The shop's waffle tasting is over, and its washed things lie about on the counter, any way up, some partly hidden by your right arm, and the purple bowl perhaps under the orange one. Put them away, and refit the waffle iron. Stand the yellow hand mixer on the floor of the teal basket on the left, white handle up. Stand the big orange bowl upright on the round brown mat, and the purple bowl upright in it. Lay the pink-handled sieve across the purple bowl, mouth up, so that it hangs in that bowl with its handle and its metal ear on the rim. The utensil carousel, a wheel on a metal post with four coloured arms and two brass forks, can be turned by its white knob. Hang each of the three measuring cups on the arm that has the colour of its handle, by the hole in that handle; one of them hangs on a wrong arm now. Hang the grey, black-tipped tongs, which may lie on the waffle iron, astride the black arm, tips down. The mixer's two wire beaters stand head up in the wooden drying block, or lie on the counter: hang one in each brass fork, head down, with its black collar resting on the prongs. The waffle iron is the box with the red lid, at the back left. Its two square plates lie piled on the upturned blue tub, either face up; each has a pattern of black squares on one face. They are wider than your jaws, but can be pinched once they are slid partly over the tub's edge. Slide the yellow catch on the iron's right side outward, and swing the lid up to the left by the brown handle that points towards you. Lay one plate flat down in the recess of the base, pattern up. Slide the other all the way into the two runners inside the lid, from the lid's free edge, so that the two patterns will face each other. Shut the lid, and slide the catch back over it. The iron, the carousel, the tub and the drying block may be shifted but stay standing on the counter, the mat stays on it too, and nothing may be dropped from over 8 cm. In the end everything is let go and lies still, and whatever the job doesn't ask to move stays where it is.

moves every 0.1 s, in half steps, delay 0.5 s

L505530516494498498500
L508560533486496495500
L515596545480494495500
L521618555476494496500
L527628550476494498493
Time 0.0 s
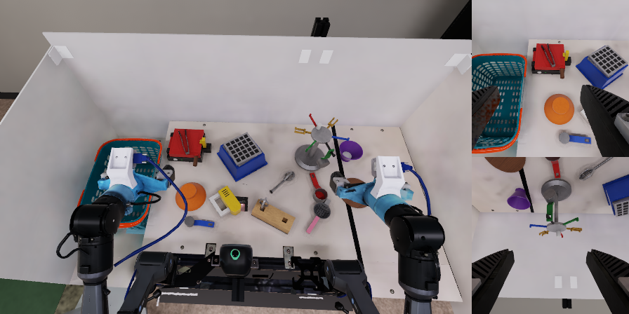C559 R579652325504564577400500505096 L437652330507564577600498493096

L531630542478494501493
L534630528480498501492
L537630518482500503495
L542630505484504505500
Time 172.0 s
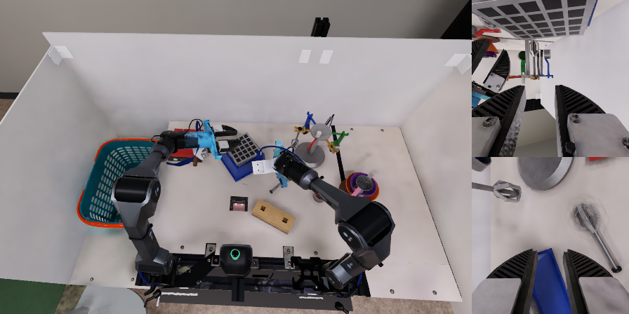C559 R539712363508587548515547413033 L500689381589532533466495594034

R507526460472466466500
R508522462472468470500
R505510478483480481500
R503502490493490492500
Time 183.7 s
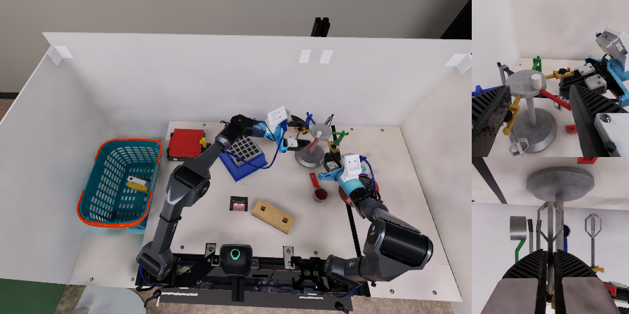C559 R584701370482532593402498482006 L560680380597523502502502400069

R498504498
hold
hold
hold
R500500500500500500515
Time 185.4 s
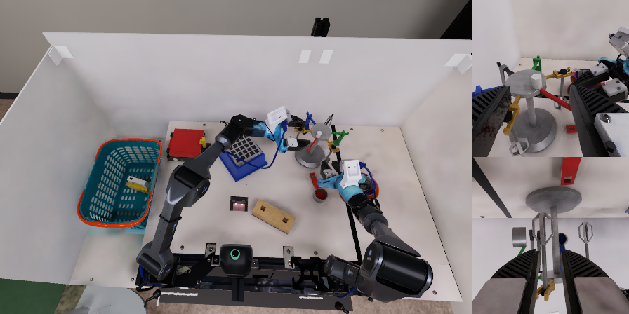C559 R582704361488545588401493490028 L560680380597523502502502400069

R498540404460548499513
R513542421472544492507
R526540442485538487500
R526526468495526488500
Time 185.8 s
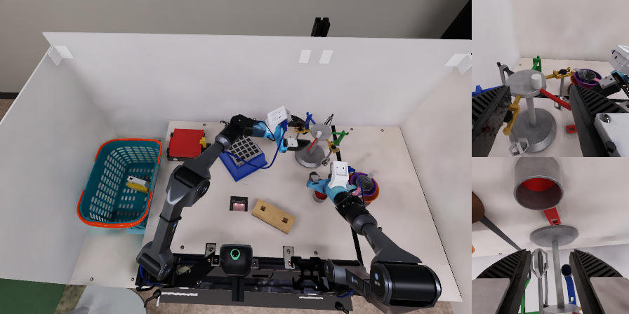C559 R578713354501568574401491510053 L560680380597523502502502400069

R525514484499516490500
R520502495499506492500
R518500497499504492500
R518500497499502492500
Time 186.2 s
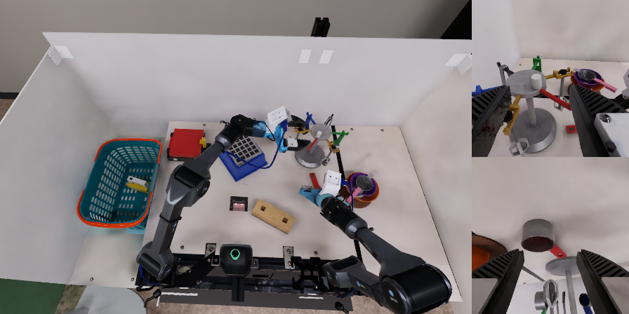C559 R575720340515581556406494534069 L560680380597523502502502400069

R518500497499504492500
R514498499498502494500
R510500499
R504498500
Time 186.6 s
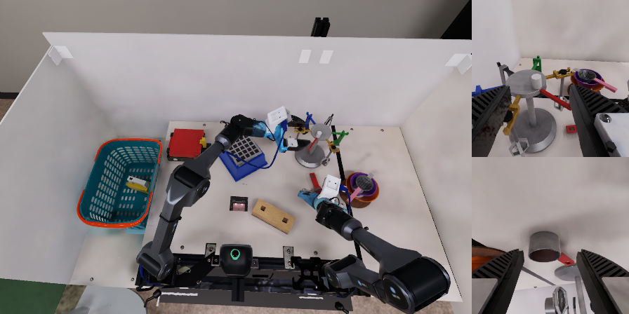C559 R575723338520582554409495541069 L560680380597523502502502400069

hold
hold
hold
hold
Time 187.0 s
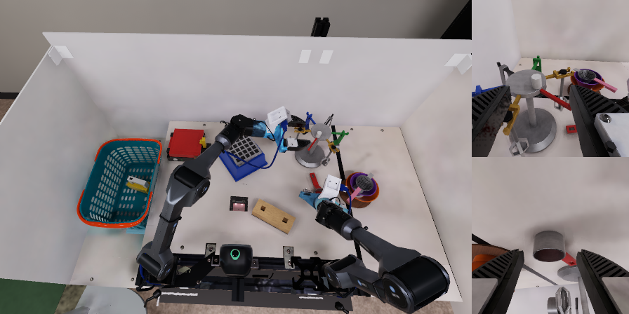C559 R577723338522581554409498541069 L560680380597523502502502400069

hold
hold
R505514512
R511530523502502500500
R508538529
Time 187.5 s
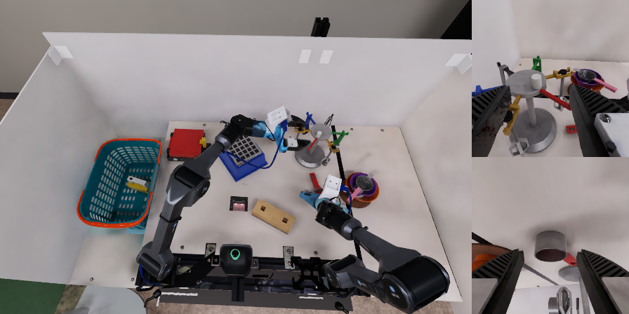C559 R578723338523581553409499542069 L560680380597523502502502400069

R502540526
R501532518
R501526512
R498516504
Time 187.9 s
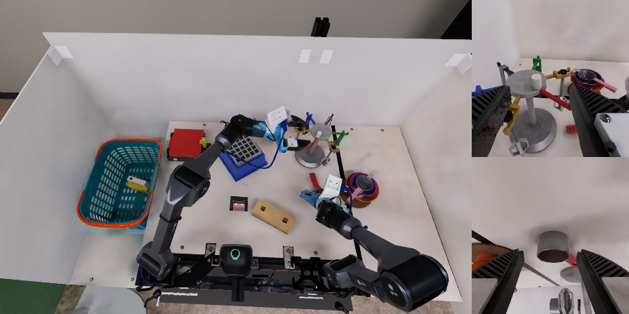C559 R579724338525581552409501542069 L560680380597523502502502400069

R494510500
R494508496498500502460
R494508496498500502460
R494506496500500502460
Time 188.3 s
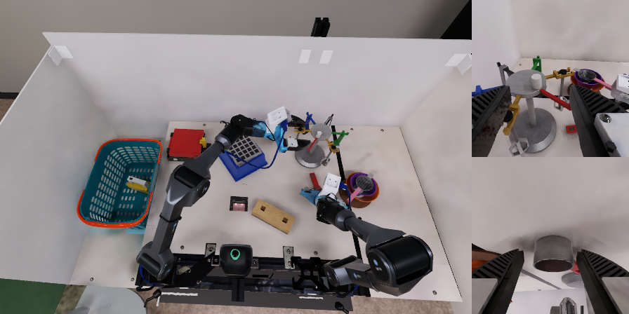C559 R581729343525581554409500542069 L560680380597523502502502400069

R494506496500500502460
R496506496498500502460
R496506496498500502460
R496488496
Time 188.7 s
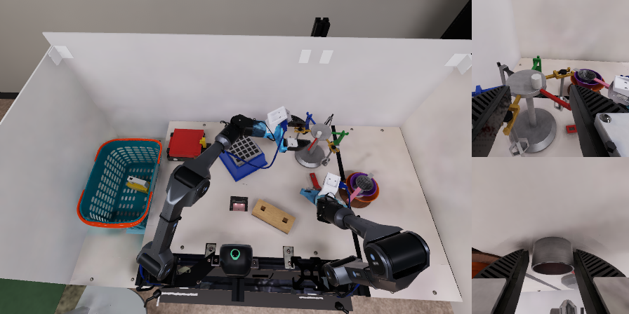C559 R581730344525581554409500542053 L560680380597523502502502400069

R496472496
R496454498
R498438504
R501448510
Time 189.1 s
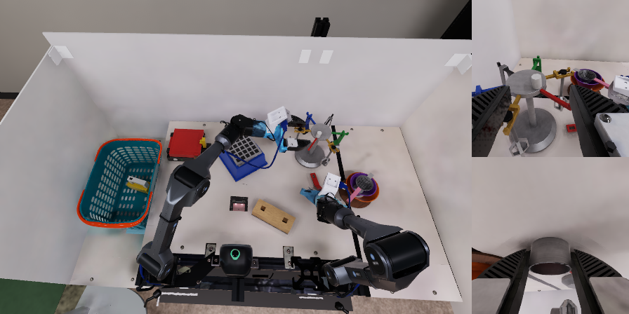C559 R581730344525580554410499543050 L560680380597523502502502400069

R501464510
R501478510
R501478512
R499478514506500500490
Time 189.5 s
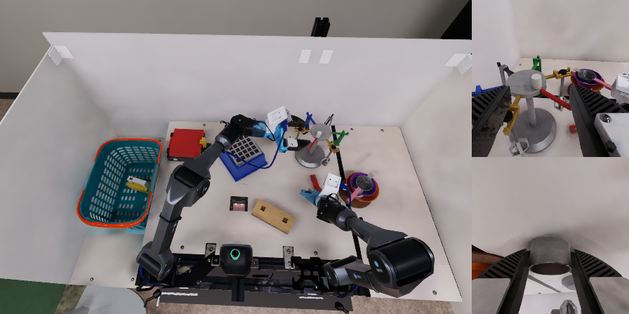C559 R580728342524582551410499543050 L560680380597523502502502400069

R499478514506500500490
R499482512
R500490506
R500496502
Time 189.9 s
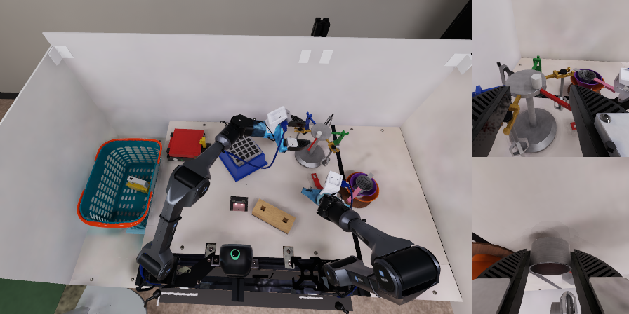C559 R580725341524583551409500543050 L560680380597523502502502400069

hold
hold
hold
R467504508500486506490 L477474511500498498500
